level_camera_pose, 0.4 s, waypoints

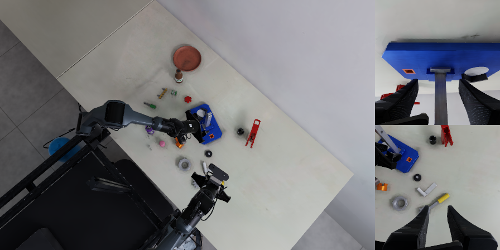R 103 1117 83, 27 89 38, 81 0 -58, 29. L 71 1287 354, 59 77 25, -40 0 92, 65. Camera 1337, 0 96 27, 100 0 0
R526779271527589538581500442029 L518822339559577525460500592065

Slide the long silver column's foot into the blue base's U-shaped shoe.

L522826341558577526459500591066
